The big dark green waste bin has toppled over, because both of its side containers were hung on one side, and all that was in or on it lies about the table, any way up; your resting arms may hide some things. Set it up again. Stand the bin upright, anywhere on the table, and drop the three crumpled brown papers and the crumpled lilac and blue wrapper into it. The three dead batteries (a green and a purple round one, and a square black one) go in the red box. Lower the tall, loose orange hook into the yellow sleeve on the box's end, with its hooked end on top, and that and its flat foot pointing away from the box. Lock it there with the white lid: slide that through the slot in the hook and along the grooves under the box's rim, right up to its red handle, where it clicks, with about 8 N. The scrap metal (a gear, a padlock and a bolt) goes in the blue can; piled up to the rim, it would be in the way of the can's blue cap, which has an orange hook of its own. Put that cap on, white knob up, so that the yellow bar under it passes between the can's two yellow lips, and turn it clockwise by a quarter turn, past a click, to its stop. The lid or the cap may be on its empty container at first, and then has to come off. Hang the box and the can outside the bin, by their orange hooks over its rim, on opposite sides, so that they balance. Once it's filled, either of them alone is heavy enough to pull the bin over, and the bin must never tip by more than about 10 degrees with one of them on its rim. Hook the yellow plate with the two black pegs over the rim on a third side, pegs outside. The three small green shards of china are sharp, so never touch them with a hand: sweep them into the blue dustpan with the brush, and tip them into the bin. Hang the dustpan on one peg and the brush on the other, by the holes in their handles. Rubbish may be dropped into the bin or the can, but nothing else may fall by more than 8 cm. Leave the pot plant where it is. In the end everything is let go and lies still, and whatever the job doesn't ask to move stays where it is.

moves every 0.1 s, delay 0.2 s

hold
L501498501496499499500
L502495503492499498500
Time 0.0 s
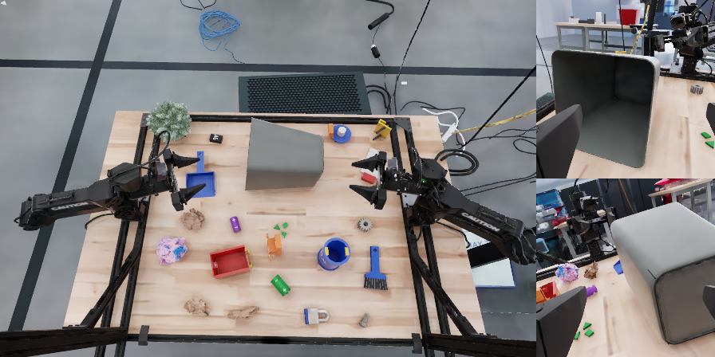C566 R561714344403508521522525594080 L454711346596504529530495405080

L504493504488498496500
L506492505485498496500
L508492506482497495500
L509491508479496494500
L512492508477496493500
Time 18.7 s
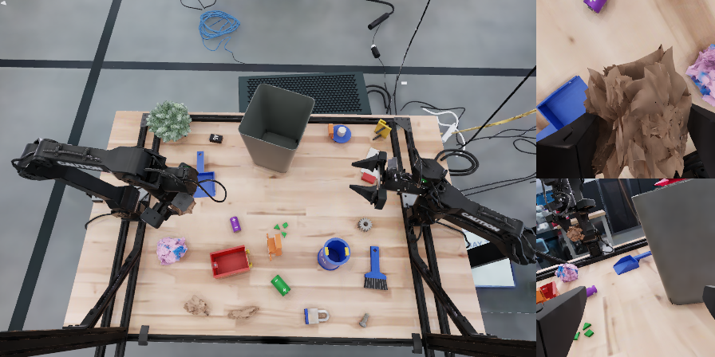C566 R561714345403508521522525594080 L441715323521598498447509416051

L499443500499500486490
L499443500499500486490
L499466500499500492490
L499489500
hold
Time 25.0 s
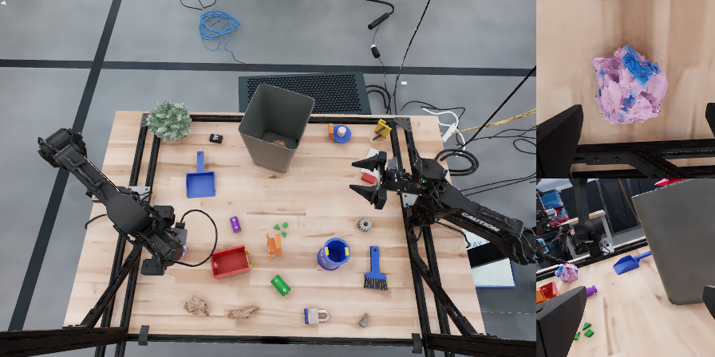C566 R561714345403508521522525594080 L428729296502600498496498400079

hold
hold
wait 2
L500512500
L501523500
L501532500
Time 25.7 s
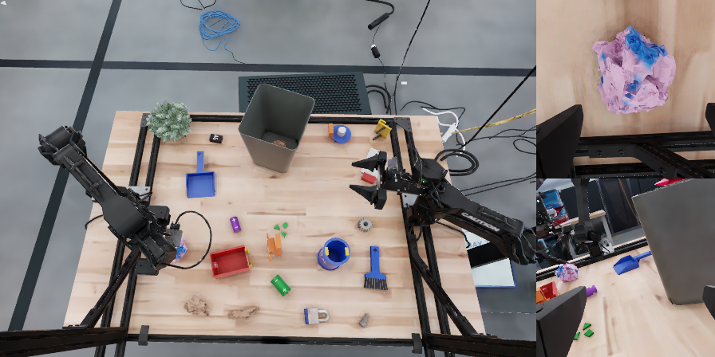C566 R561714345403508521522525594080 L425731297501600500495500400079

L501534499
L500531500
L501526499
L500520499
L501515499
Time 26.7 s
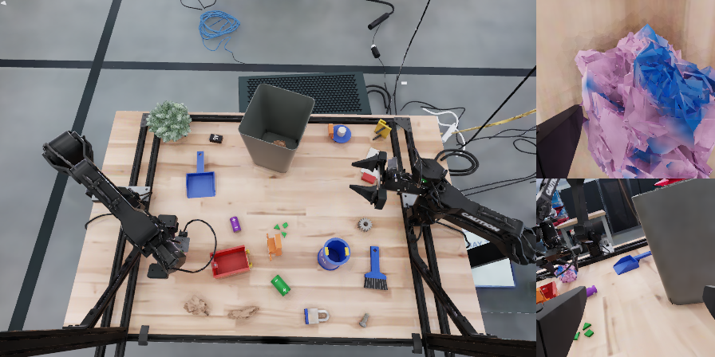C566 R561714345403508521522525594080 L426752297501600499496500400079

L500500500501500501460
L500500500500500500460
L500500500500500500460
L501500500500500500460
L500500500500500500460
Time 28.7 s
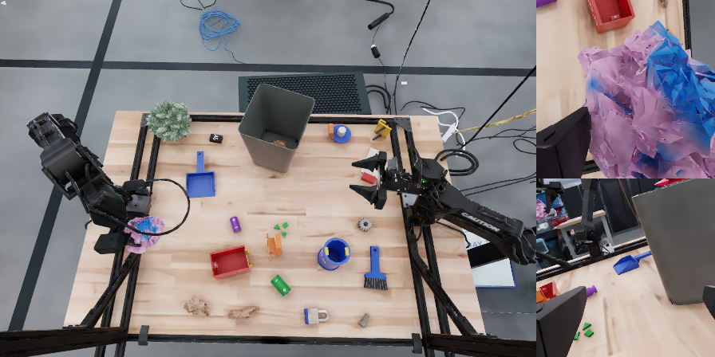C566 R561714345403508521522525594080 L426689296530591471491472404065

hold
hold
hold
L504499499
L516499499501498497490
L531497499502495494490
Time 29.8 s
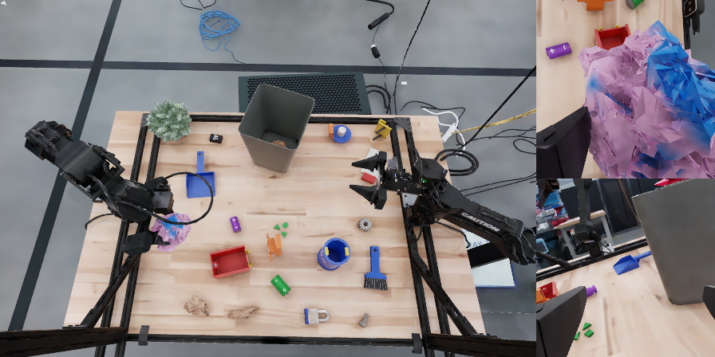C566 R561714345403508521522525594080 L448686297546586478499476403065

L584496563513484486490
L578497579516483488490
L568498591517482489490
L555500600517481491490
L541502603517482493490
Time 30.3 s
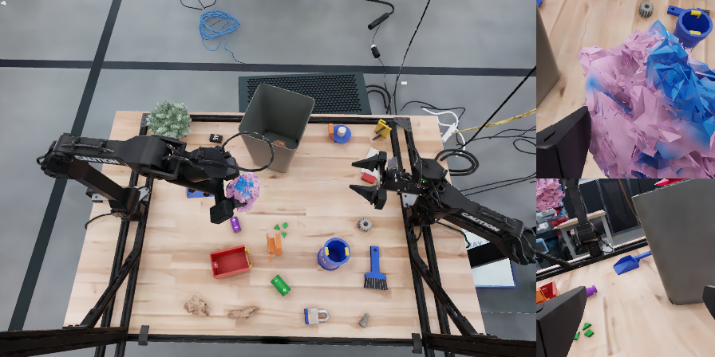C566 R561714345403508521522525594080 L489686325566574509521494402065

L526502601516483496490
L514502593515485497490
L505502578512488499490
L500502559509491500490
L499500534506494500490
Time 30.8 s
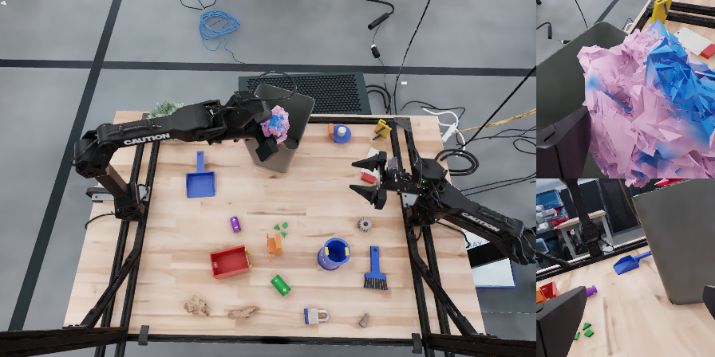C566 R561714345403508521522525594080 L506688374565560546547516413065

L500500513502498500490
L500499503
hold
hold
hold
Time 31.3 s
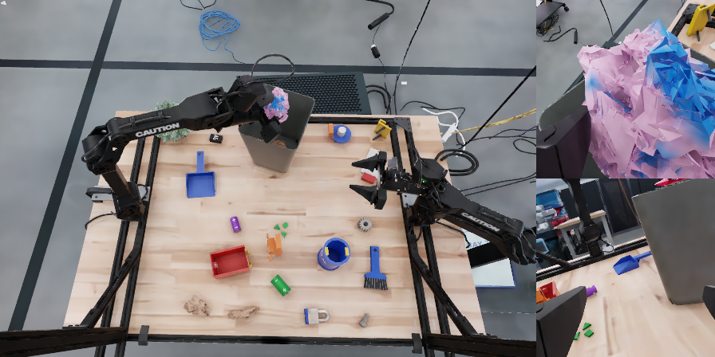C566 R561714345403508521522525594080 L506688386562557554553521418065

hold
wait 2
L500500500500500500516
L500500500500500500516
L500500500500499500514
hold
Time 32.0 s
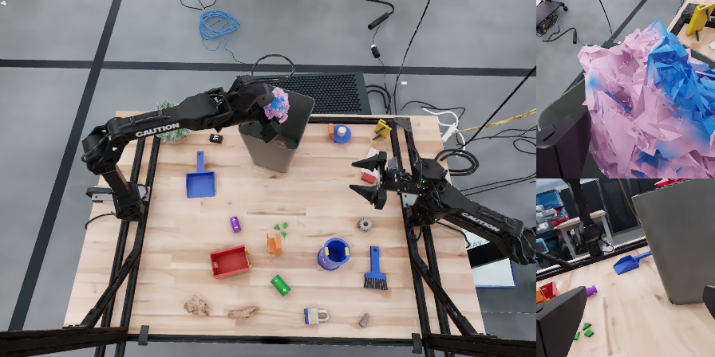C566 R561714345403508521522525594080 L506688386562557554553521418071

hold
hold
hold
L500487500
L499475499
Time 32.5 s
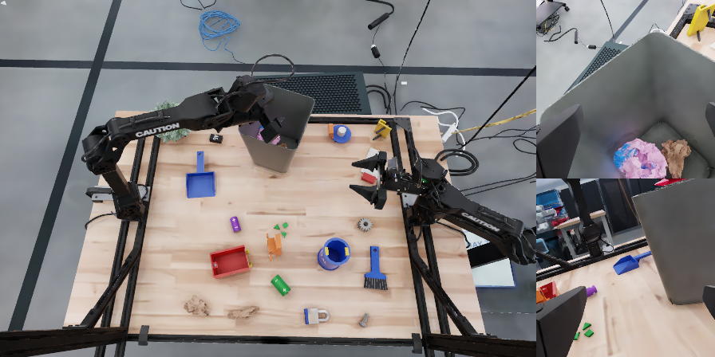C566 R561714345403508521522525594080 L506688386561557554553521418079

L498468499
L499469500
L500483500
L499495500
L500503500
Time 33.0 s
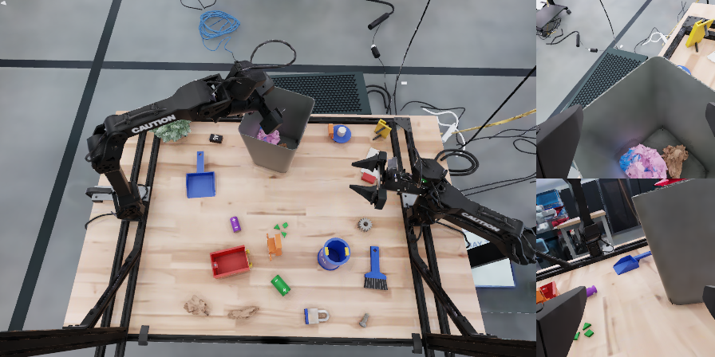C566 R561714345403508521522525594080 L506676386562557554553521418079

hold
hold
hold
L503502495500502500500
L509510480498505502500
L517521460495509505500
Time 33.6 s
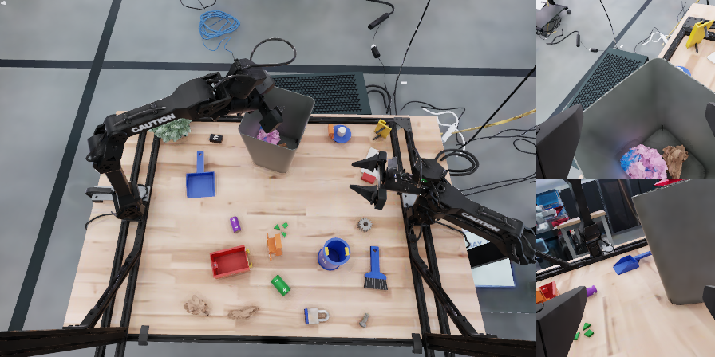C566 R561714345403508521522525594080 L506676386561557554553521418079

L522531439492513507500
L523540419490518510500
L517546403489520513500
L508549390489522515500
L494553381489524518500
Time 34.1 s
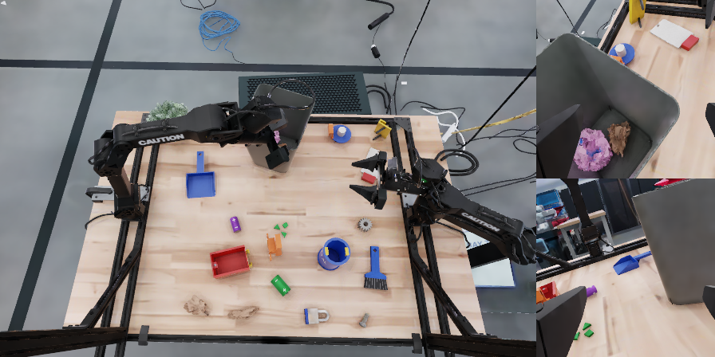C566 R561714345403508521522525594080 L513689358564569534532516407079

L478553378491524520500
L462551379493524521500
L447548386495524522500
L435544397498523522500
L427540412501521521500
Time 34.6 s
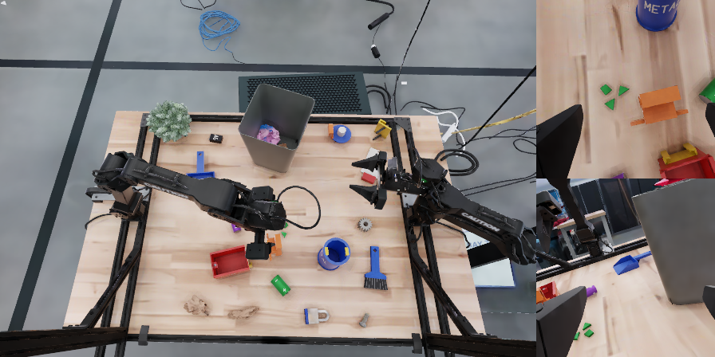C566 R561714345403508521522525594080 L502714299543590500488506401079

L423535427503519519500
L425528442504517517500
L431523457505515514500
L442518471505512511500
L457513482504509508500
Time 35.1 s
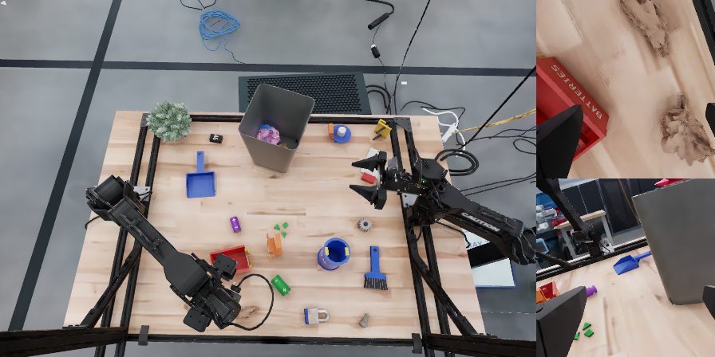C566 R561714345403508521522525594080 L465731262510599495455500411079

L475507490503505504500
L490502496
L498500500
hold
hold
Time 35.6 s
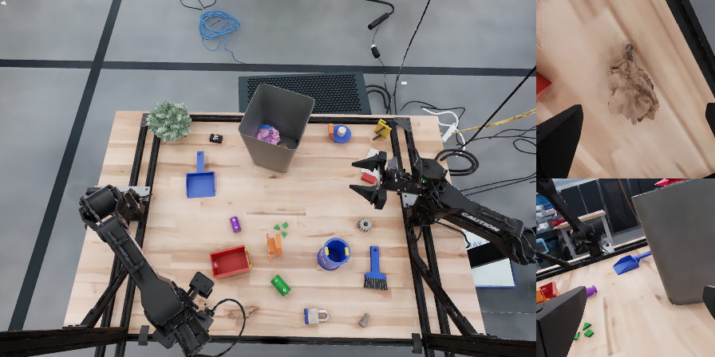C566 R561714345403508521522525594080 L449735255501600500446500416079

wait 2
L495504503
L491510508500500501500
L493510506
L497507502
L500517499
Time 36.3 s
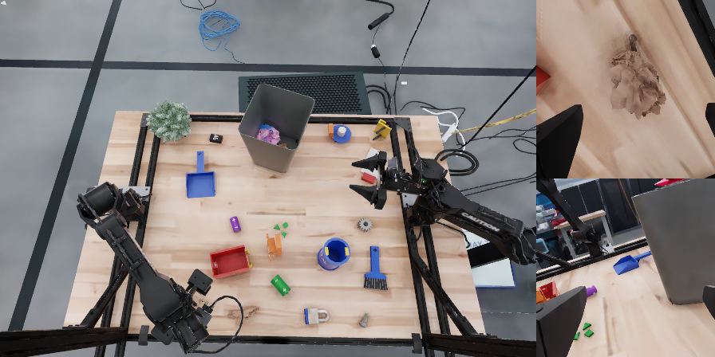C566 R561714345403508521522525594080 L448737257500600500446500416079

L501529499
L500531499
L500527500
L500520499
L500516500
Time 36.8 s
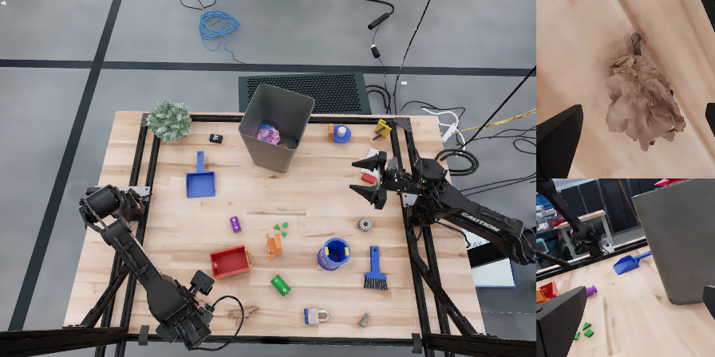C566 R561714345403508521522525594080 L447748258500600500446500416079

L500511500
L500509500
L500506500
L500504499
L500503500500500500460
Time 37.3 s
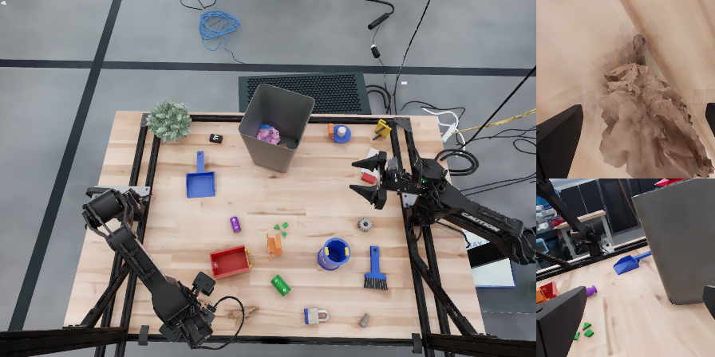C566 R561714345403508521522525594080 L447754257500600500446500416079

L500502500500500500460
L500500500500500500460
L500500500500500500460
L500500500500500500463
L500501500500500500472
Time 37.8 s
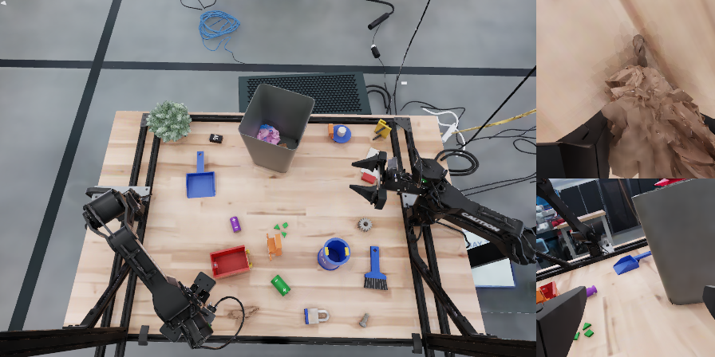C566 R561714345403508521522525594080 L447755257500600500446500416033

L500500500500500500481
L500500500500500500482
L500500500500500500482
L500485500
L499470501
L499461501
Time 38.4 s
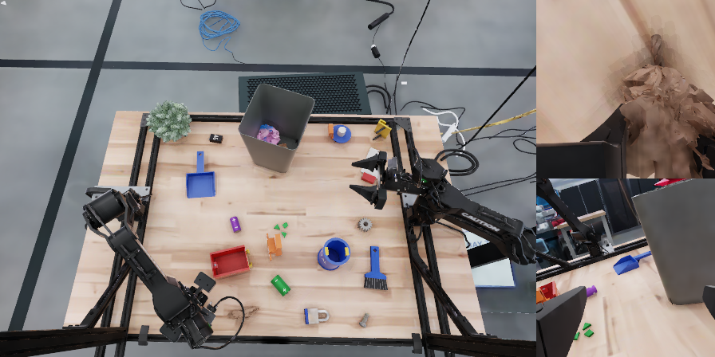C566 R561714345403508521522525594080 L448754257501600500446500416019

L499462501
L500477500
L500493500
hold
hold
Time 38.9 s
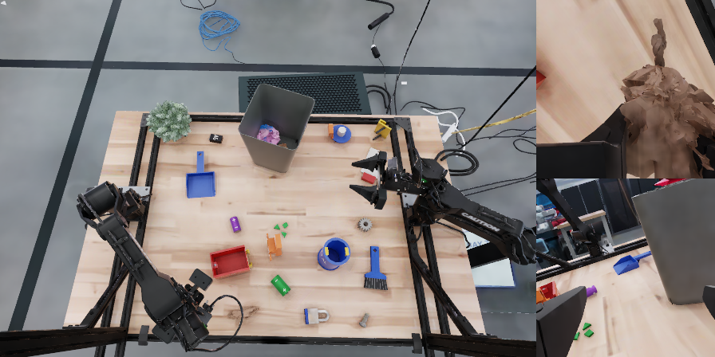C566 R561714345403508521522525594080 L447740257500600500446500416019

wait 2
L513496507498497497490
L526491513497494495490
L533489516497493494490
L520492509498496496490
L520492510498496495490
L525490515498494494490
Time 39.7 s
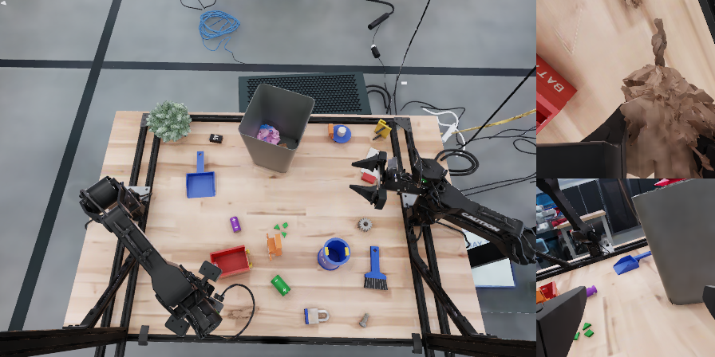C566 R561714345403508521522525594080 L456737261506600496452499412019

L531488520498492493490
L519493512498496496490
L518493513499496495490
L522490518499495494490
L527487523498493493490
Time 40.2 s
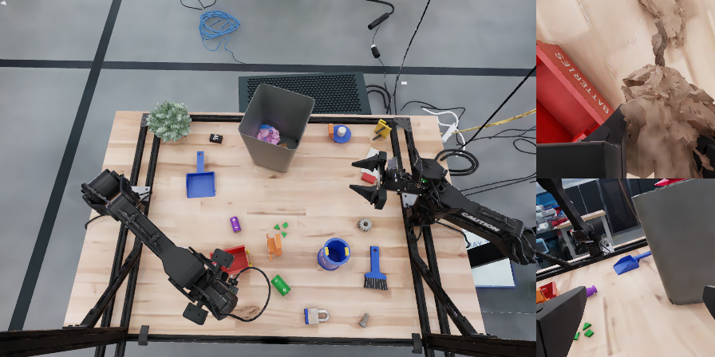C566 R561714345403508521522525594080 L467733268514599494460500408019

L517491514499496496490
L516491515499496496490
L520490521499494494490
L525487527499493493490
L515492516500496496490
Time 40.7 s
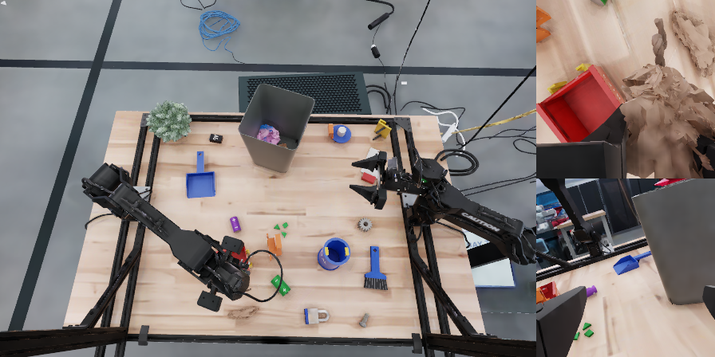C566 R561714345403508521522525594080 L477729276523597493468501405019

L513491516500496495490
L517488523500494494490
L522486529500492493490
L513491517500496496490
L511490518500496495490
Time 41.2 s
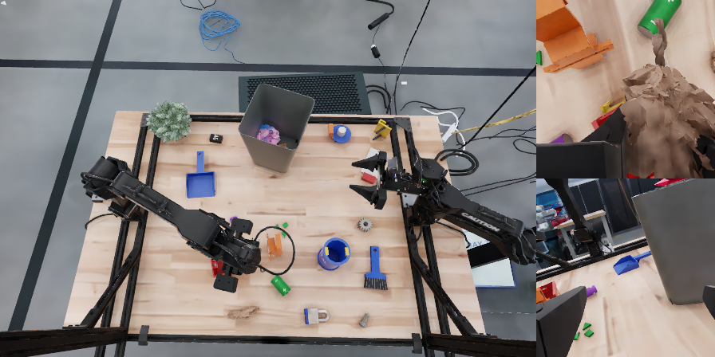C566 R561714345403508521523525594080 L486725286532594495477503403019

L514487525501495494490
L517485531501493493490
L511491518501496496490
L509490519501495496490
L511487526501494494490
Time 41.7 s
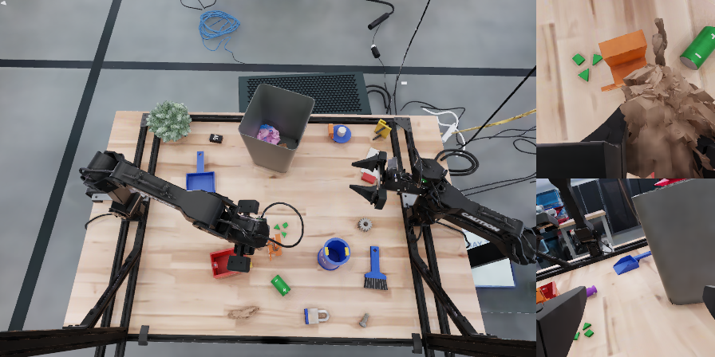C566 R561714345403508521523525594080 L494719298542591499487505401019

L514485534501493493490
L508491520501496496490
L506490520501495496490
L507486526502494494490
L510483535502493493490
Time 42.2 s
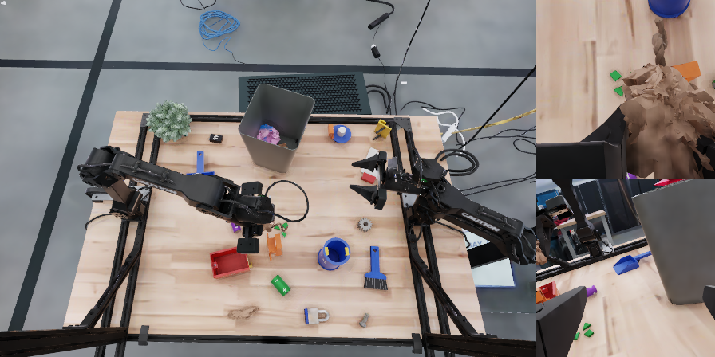C566 R561714345403508521523525594080 L499714309549587505496507400019

L506490520501496496490
L504490520502496497490
L504487527502494495490
L505484536503492494490
L503490521502495496490
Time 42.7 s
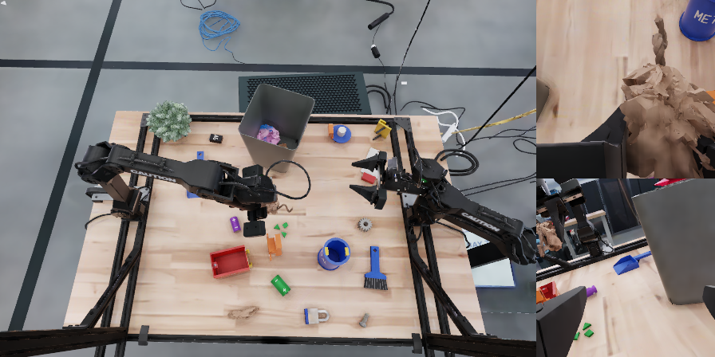C566 R561714345403508521522525594080 L503708321555583511506510401019

L501490520502496497490
L501486527502494495490
L501483536503492494490
L501490521502495496490
L499490521502495497490
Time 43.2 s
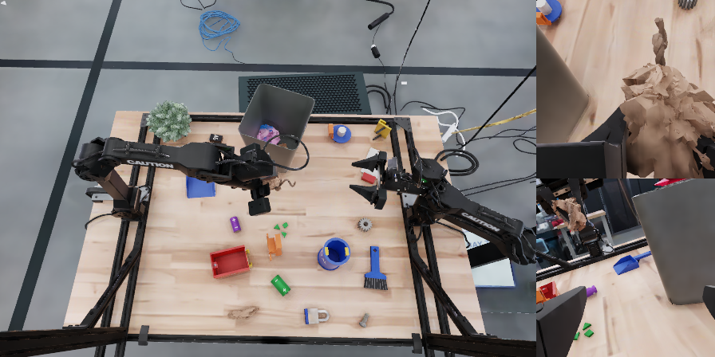C566 R561714345403508521522525594080 L505702336560578521518512402019

L498486527503494496490
L497482535504492495490
L498489521503496497490
L496489520502496497490
L494486526503494496490
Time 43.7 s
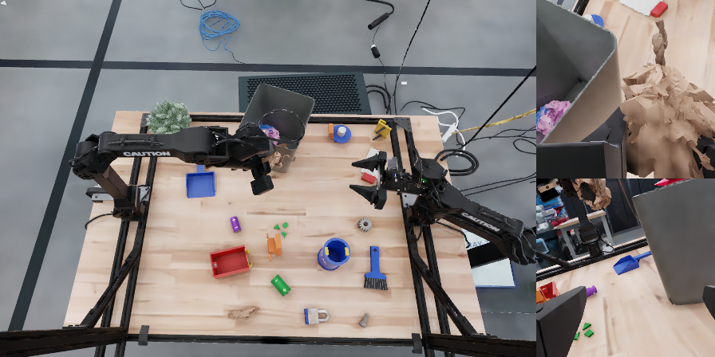C566 R561714345403508521522525594080 L505696349562572530529515405019

L493483535504492495490
L496489521503495496490
L494489519503495497490
L491486525504494497490
L489482533504492495490
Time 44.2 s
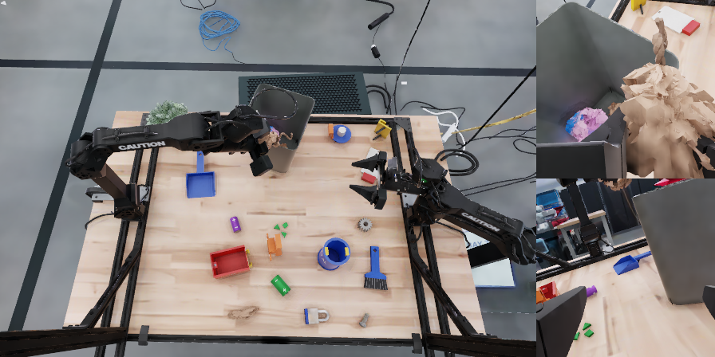C566 R561714345403508521522525594080 L503690360563567539538517409019

L492485534504492495490
L494488535504492496490
L496491532504493497490
L498495519503496498490
L505503512
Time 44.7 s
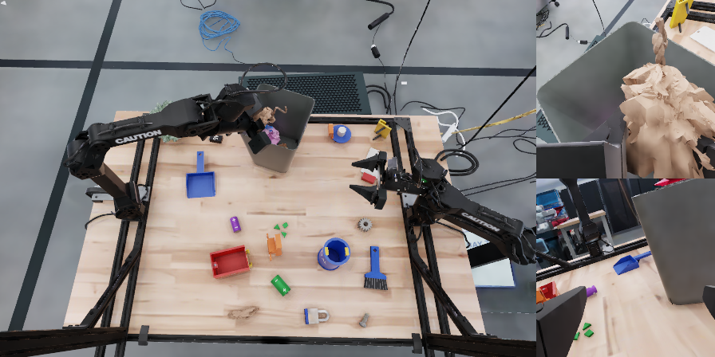C566 R561714345403508521522525594080 L499684377562559551551520416019

L509508511
L509509512
L508506509
L507504506
L505504505
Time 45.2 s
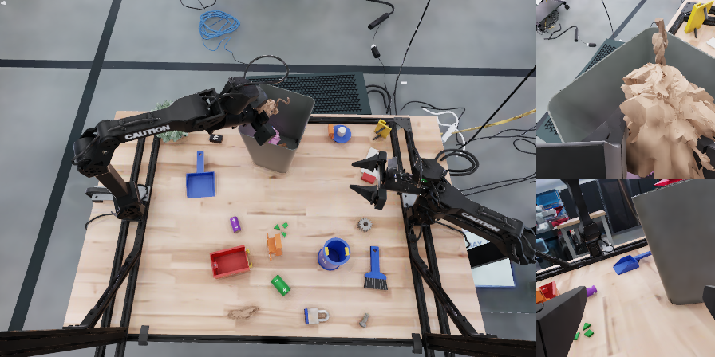C566 R561714345403508521522525594080 L502686383561558554553521418019

L504503505
L504503503
L503502503
L502502504
L503502504
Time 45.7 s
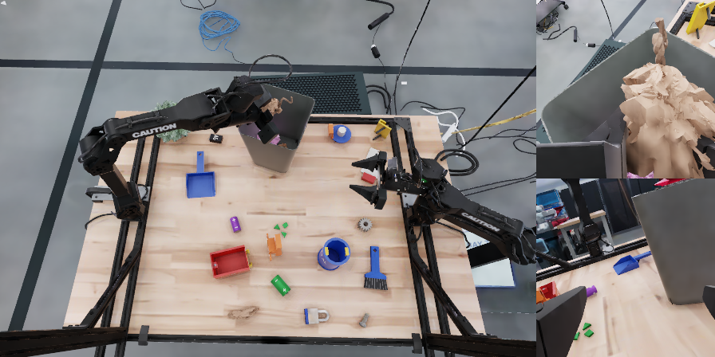C566 R561714345403508521522525594080 L504688385561558554553521418019

L503502502
hold
hold
hold
hold
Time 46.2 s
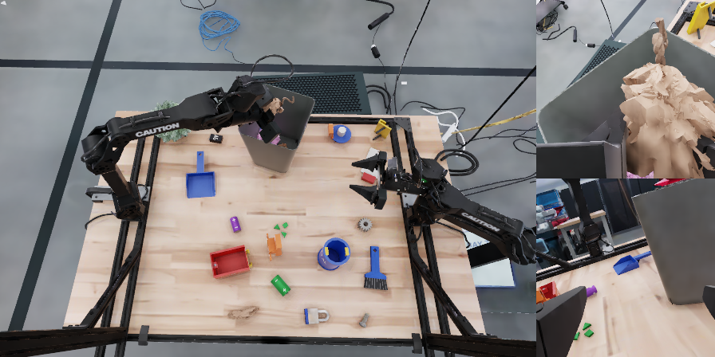C566 R561714345403508521523525594080 L505689386561558554553521418019

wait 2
L500499500501500500540
L500500500501500500540
L500500500500500500540
L500500500500499500535
L500500500500500500521
L500500501500500500510
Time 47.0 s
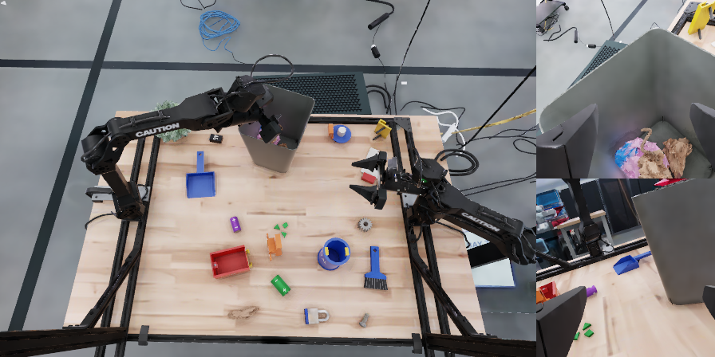C566 R561714345403508521523525594080 L505689387561557554553521418064

hold
hold
hold
hold
L499480499501500498500
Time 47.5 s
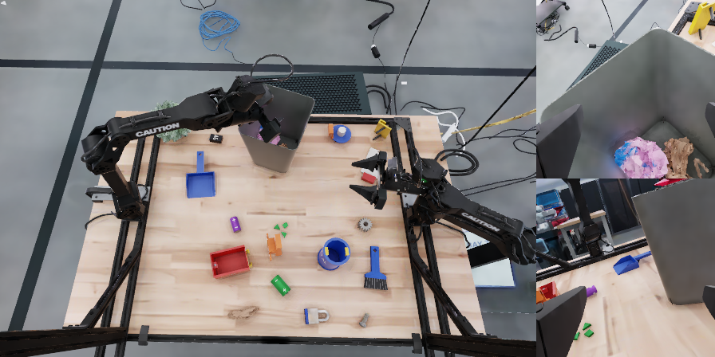C566 R561714345403508521523525594080 L505689387561557554553521418079

L498459499503500495500
L498448498503500494500
L498449499503500494500
L498449499503500494500
L499451499503500495500
L498451499503500495500
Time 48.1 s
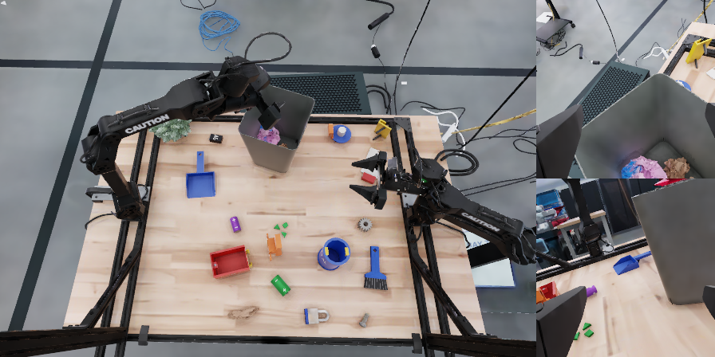C566 R561714345403508521523525594080 L505669387566550556555520419079

L497450499503500495500
L498471500502500497500
L499490500
hold
hold
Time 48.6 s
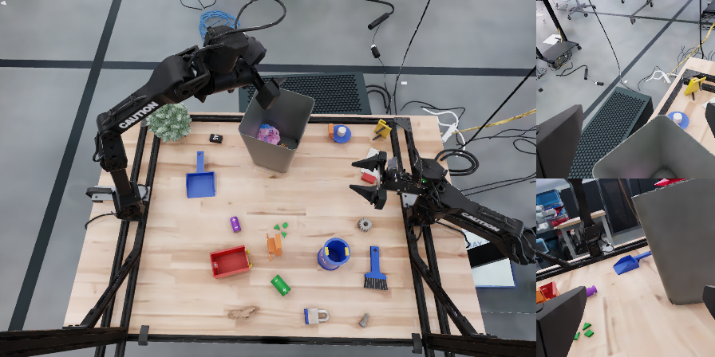C566 R561714345403508521523525594080 L505648386570542558556519419079

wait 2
L504505495498501501500
L517518480494505503500
L533536458490510506500
L544555434485514510500
L547569411482517514500
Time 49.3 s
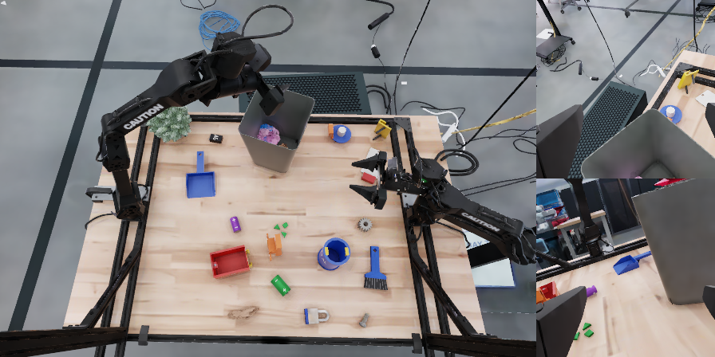C566 R561714345403508521523525594080 L509653381570547554552517416079

L540581390480519518500
L526586373480519522500
L508590361482519526500
L486588358485517528500
L465584365489515529500
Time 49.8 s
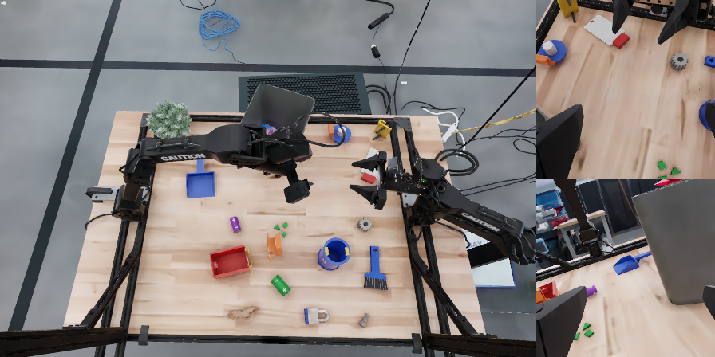C566 R561714345403508521523525594080 L525691329561578514523500403079

L447578377494514529500
L436569393498512527500
L433558413502509524500
L438546435504507520500
L450532456504505514500
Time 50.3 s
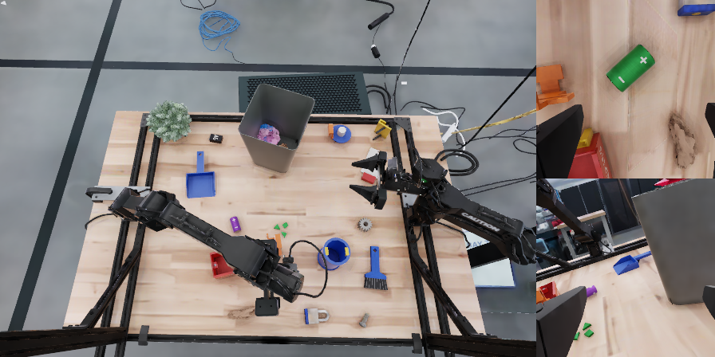C566 R561714345403508521523525594080 L500729268518598495501495400079

L470518475502503508500
L488507491501501503500
L498502498
hold
hold
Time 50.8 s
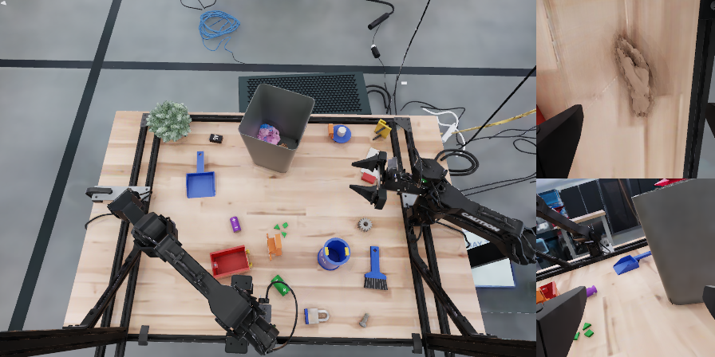C566 R561714345403508521523525594080 L483740253500600499495499400079

hold
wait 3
L501513501500500500488
L501526501500500500488
L500530502501500501492
L501526500
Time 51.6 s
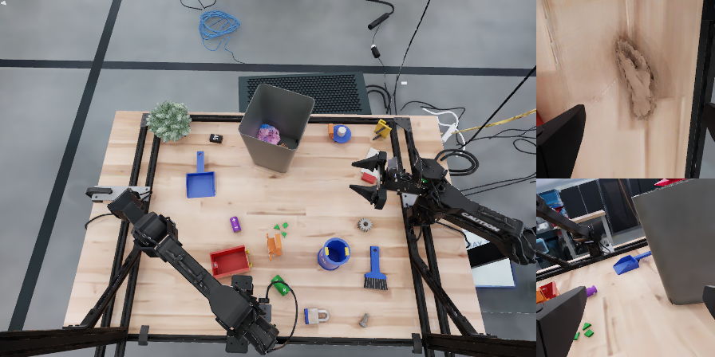C566 R561714345403508521523525594080 L483743253501600499496500400072

L501519499
L501515500
L499511500
L501508500
L500505500
